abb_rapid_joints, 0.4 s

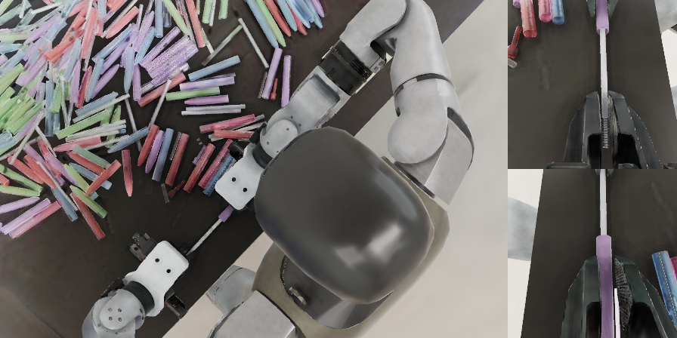R joints -61 -47 90 -27 50 25 1, 142 40 12, -3 71 -70, 100 5 0, 10. L joints 6 73 -24 -13 -22 -11 -51, 138 130 14, 3 -76 -65, -100 -5 1, 5. Camera 38 99 1057, 12 -11 -99, -70 -71 0
T_ROB_R: MoveAbsJ [-61.1,-46.5,90.5,-27.0,49.7,25.1,1.3], vmax, fine, tool0;
T_ROB_R: g_MoveTo 10.2;
T_ROB_L: MoveAbsJ [6.3,73.4,-24.4,-12.6,-22.2,-11.5,-50.7], vmax, fine, tool0;
T_ROB_L: g_MoveTo 4.7;

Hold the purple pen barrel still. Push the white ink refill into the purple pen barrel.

T_ROB_R: g_MoveTo 3.3;
T_ROB_L: MoveAbsJ [5.7,72.5,-25.3,-15.1,-21.3,-8.7,-49.1], vmax, fine, tool0;
T_ROB_L: g_MoveTo 0.0;
